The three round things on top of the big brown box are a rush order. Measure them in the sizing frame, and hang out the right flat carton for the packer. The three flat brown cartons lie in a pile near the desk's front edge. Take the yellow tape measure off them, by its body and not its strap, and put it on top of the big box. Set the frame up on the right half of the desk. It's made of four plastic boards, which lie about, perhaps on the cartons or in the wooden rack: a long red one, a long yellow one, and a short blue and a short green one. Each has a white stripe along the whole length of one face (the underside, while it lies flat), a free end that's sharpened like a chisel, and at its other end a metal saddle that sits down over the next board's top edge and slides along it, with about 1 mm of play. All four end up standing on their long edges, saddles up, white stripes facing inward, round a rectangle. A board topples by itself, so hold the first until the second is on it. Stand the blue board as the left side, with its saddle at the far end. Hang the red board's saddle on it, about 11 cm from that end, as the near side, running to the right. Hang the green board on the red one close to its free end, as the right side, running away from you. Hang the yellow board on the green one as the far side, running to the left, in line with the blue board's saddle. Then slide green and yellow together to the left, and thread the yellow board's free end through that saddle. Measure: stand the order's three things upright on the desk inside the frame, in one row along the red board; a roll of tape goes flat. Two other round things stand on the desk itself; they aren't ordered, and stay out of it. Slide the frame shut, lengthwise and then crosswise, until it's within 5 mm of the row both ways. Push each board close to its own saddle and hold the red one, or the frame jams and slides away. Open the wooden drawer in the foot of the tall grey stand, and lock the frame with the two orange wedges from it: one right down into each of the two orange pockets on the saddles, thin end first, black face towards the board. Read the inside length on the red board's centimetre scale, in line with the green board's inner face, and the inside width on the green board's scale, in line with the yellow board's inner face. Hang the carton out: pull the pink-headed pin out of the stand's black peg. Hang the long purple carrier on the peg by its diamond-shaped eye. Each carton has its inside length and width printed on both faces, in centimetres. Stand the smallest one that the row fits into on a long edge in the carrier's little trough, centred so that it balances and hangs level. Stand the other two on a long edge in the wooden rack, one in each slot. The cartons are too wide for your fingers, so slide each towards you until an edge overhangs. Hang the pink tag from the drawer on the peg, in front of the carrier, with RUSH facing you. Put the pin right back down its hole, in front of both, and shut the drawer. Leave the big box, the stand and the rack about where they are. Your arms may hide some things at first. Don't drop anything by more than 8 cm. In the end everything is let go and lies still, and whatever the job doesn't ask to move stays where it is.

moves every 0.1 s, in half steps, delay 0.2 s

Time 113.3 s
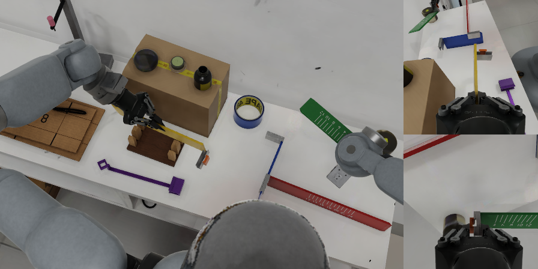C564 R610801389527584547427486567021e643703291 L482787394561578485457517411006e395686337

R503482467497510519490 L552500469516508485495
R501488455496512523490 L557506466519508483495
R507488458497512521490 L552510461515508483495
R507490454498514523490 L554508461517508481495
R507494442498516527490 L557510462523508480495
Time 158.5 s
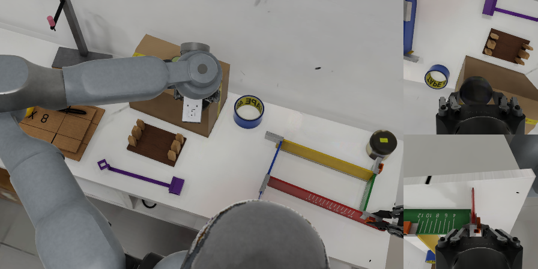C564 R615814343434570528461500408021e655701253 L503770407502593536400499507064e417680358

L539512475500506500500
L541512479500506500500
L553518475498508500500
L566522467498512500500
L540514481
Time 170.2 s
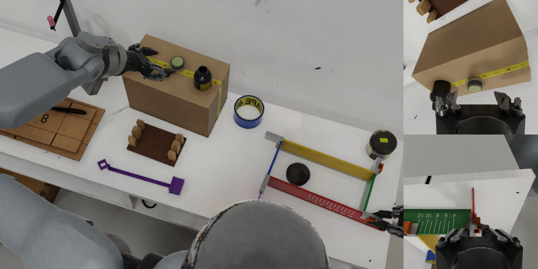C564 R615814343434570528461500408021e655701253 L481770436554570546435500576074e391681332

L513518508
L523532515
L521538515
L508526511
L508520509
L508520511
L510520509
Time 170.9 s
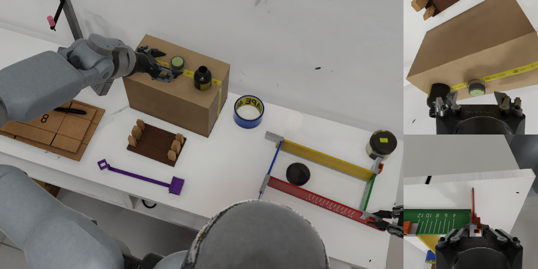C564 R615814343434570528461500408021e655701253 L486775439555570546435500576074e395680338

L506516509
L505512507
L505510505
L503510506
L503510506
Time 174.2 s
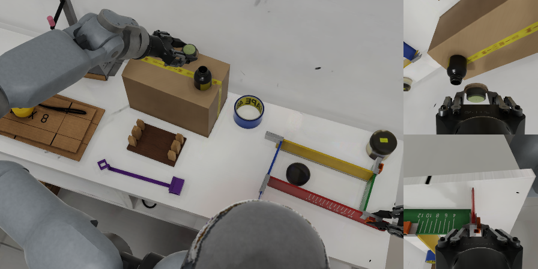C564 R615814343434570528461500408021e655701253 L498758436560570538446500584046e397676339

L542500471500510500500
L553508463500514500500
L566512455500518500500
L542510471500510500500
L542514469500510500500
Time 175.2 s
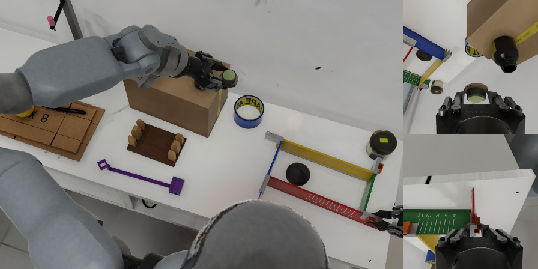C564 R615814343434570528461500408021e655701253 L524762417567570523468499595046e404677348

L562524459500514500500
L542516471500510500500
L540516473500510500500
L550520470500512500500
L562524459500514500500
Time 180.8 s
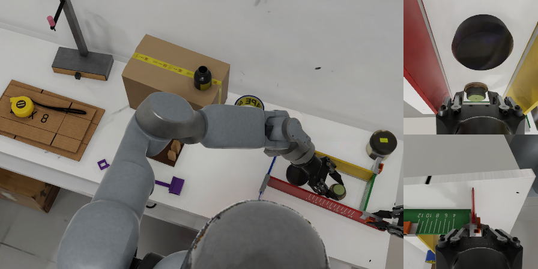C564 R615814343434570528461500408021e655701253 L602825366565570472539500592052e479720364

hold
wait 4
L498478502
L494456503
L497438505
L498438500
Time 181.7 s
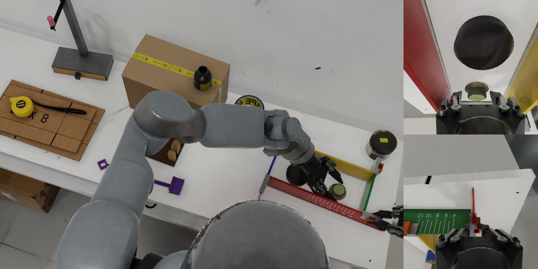C564 R615814343434570528461500408021e655701253 L601824366565571472539501592057e478719365

L497440496
L498440498
L490430504
L483420507
L466434518500498502513e447468511
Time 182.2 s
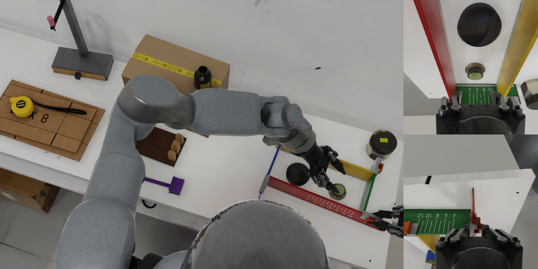C564 R615814343434570528461500408021e655701253 L599809367565571472539501592057e471710369

L453454522500498502513e444478505
L446466527500498502510
L447468533503496504500
L446470531
L442472530500498502500
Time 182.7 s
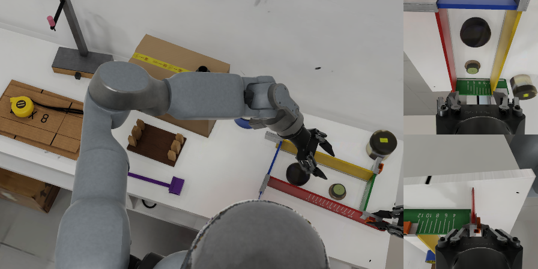C564 R615814343434570528461500408021e655701253 L588796373564572474536501593070e459703371

L463484520
L467482520502498502500
L455476522503498504500
L441470538503496504500
L465480522
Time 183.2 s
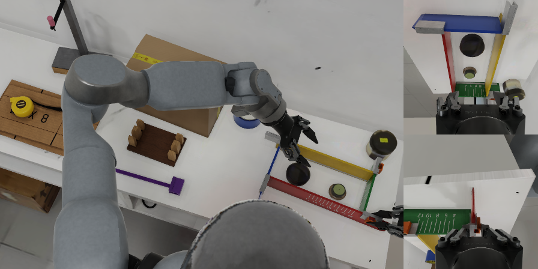C564 R615814343434570528461500408021e655701253 L576791380563574476534501594070e449697370

L467482520500498502500
L455474524501498504500
L444466540503494504500
L467478522e470494491
L466480518500498502500e474496490
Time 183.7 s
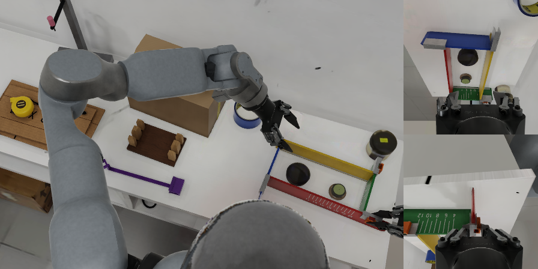C564 R615814343434570528461500408021e655701253 L564785388562576479531501595070e440692369

L459472521500498502500
L446464539503494504500
L469476523
L469476519502498502500
L456472526501496504500
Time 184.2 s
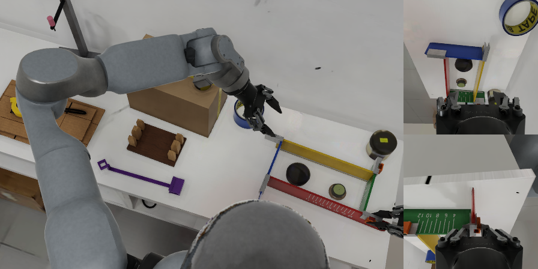C564 R615814343434570528461500408021e655701253 L553778395561577482527500596070e431688366

L446462539503494504500
L467476524
L467478522500496502500
L454474526501496504500
L442466540503492504500
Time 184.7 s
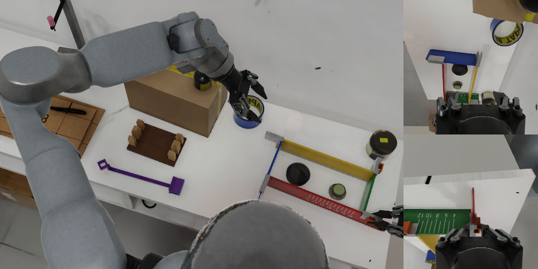C564 R615814343434570528461500408021e655701253 L543772401559579485525500597070e425684363

L466478526
L465482524501496504500
L454478528501496504500
L440470542503492504500e473498482
L462484527e482504489
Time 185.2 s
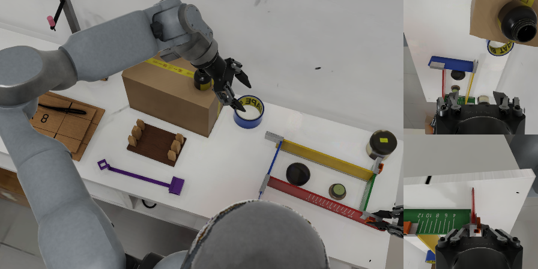C564 R615814343434570528461500408021e655701253 L532766407557581487521501598070e420682360

L465486524500496502500
L452486526500496502500
L436480543502492502500
L460488527
L463492524500496502500
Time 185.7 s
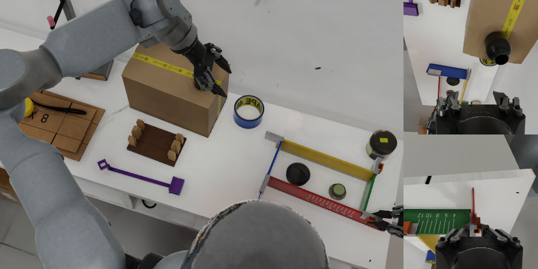C564 R615814343434570528461500408021e655701253 L519761415556582491516500599070e415681357

L450492528501496504500
L438490541501492504500
L458492527
L467494522
L469496519500498502500
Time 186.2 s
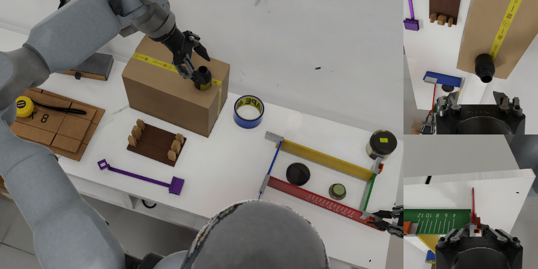C564 R615814343434570528461500408021e655701253 L507759422554584493511500599070e412680355

L467496522
L476496516500496500500
L480496513
L484498511
L487498508502498502500
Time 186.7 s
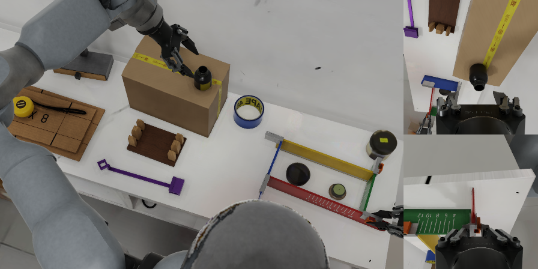C564 R615814343434570528461500408021e655701253 L500759426553584494509501600070e411679354

L487498508
L491496506
L489498508
L489498508
L493498505
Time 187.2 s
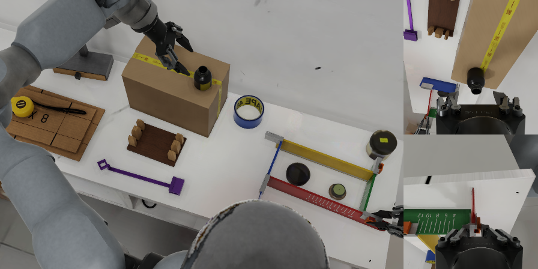C564 R615814343434570528461500408021e655701253 L497758427553585495508500600070e410679353

hold
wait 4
L514526500
L526550498498498500500
L531558491
L519536495
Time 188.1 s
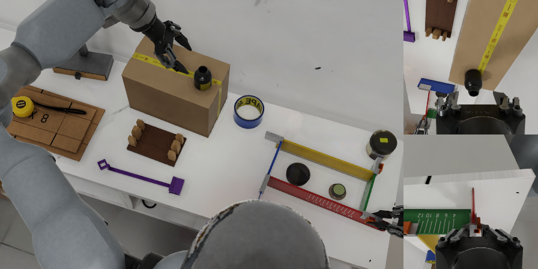C564 R615814343434570528461500408021e655701253 L497759429553585496508499600070e411679354

L516526497
L518526499
L517528495
L514522498
L512518498
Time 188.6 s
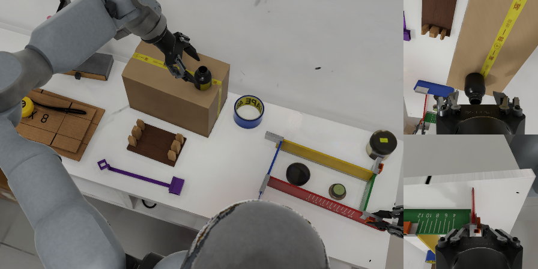C564 R615814343434570528461500408021e655701253 L502769428553585496507501600070e414682356

L512516498
L510514496
L508514499
L510514498
L510514498
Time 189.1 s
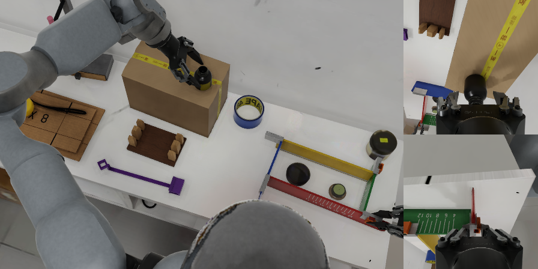C564 R615814343434570528461500408021e655701253 L504773428553585496507501600070e415684357

L506508497
L504504497
L504502499500500500460
L504502499500500500460
L504502497500500500460
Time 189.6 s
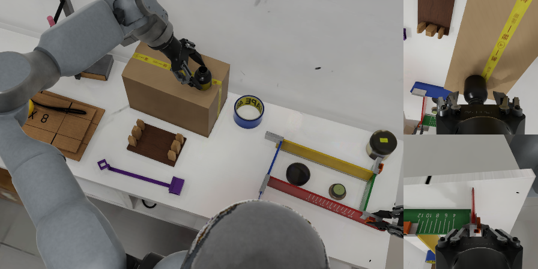C564 R615814343434570528461500408021e655701253 L505775427553585496507501600066e416684358

L504502497500500500460
L502502498500500500460
L502502498500500500460
hold
hold
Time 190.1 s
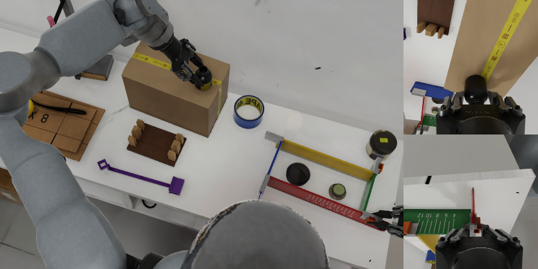C564 R615814343434570528461500408021e655701253 L506775427553585496507500600049e416684358

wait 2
L518474489
L535444478
L558454468502504498490
L567484463502506498490
L568510454
L549506466
L549504468500506500490
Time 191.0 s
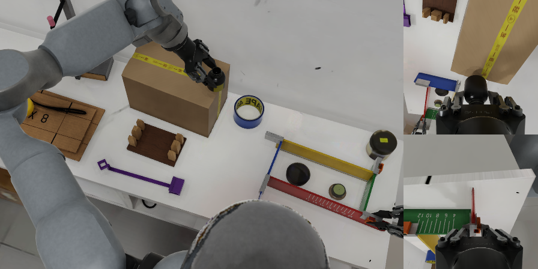C564 R615814343434570528461500408021e655701253 L514769422553585496508500600049e416682358

L555504467
L570506456
L547504468500504498490
L547506468500506498490
L555506467
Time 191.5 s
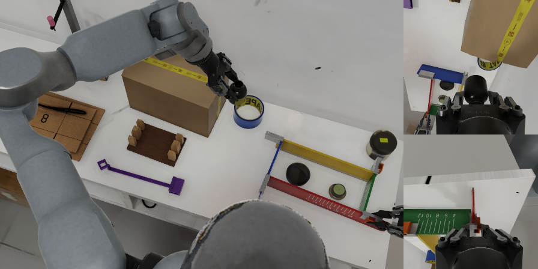C564 R615814343434570528461500408021e655701253 L529771413552585494511500599049e421683361

L570508454498506500490
L549504466
L546504470500504500490
L551508467502504500490
L567510453500508498490
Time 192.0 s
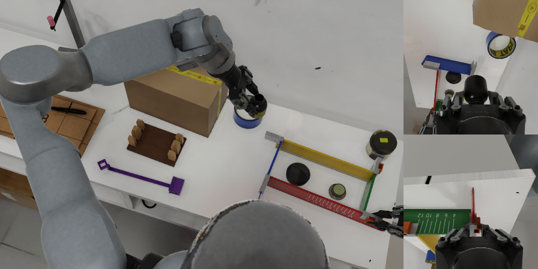C564 R615814343434570528461500408021e655701253 L541773405552585493514500599049e427684364

L547506464
L544508471500504500490
L553510467500504500490
L567512453500508498490
L543508469
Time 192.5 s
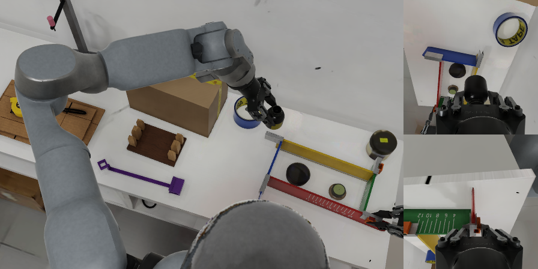C564 R615814343434570528461500408021e655701253 L553776397551585491517500598049e433686367

L542512471500506500490e536492512
L551516467500506500490e549492514
L562520457500510500490
L540514473
L539520475500506500490
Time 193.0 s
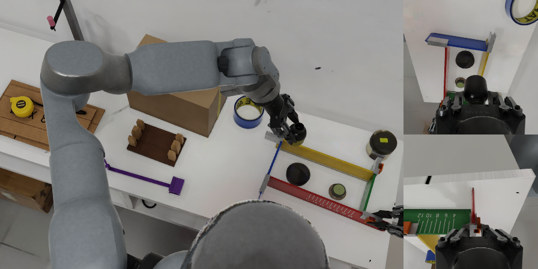C564 R615814343434570528461500408021e655701253 L567780387551585488523500597049e444687370

L546528470500508500490
L556534458498510500490
L537526476500506500490e543498505
L536528482500506498490e543498505
L540538481500508500490
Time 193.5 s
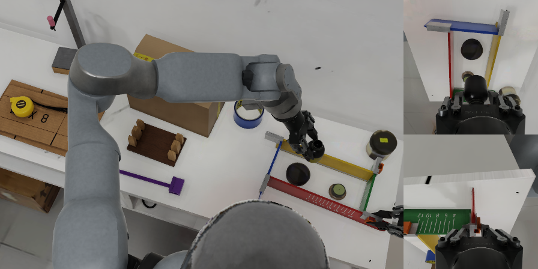C564 R615814343434570528461500408021e655701253 L578786379550585484530501595049e455691372

L548546470500510500490
L533534478500508500490
L522542488
L519556493500504500490
L509566492
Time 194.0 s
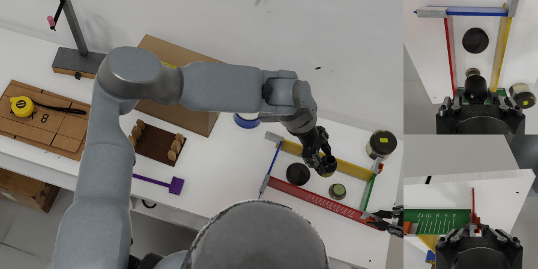C564 R615814343434570528461500408021e655701253 L587795373549585481536500593049e466694373

L504560499
L499556506
L502548500
L502536502
L502528502
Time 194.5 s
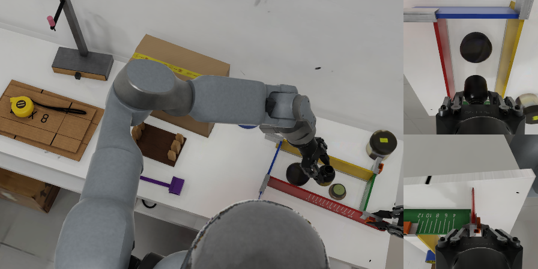C564 R615814343434570528461500408021e655701253 L588810372549585479538501592049e472702371

L502524502
L502522500
L502516500
L502512502
L502512500
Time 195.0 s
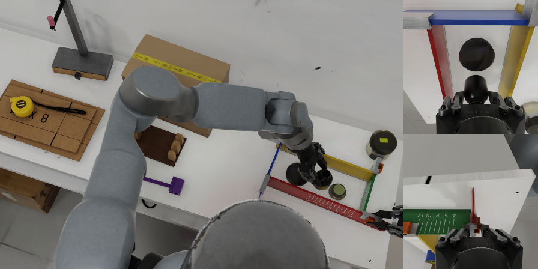C564 R615814343434570528461500408021e655701253 L588816372549585479538501593049e474706370

L502512500e497518496
L502512500e497520494
L502508500
L502504502
hold
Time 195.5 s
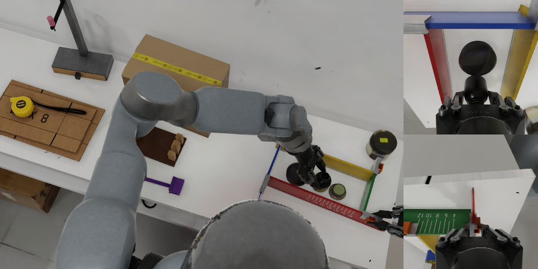C564 R615814343434570528461500408021e655701253 L588820372549585480538500592049e474709369

hold
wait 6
L500500500500500500514
L500500500500500500510
L500500500500500500508
hold
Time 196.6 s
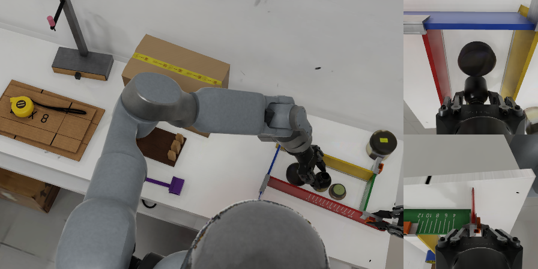C564 R615814343434570528461500408021e655701253 L588820372549585480538500593052e474709369

hold
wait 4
L496476501
L492454503
L495438505
L494438503
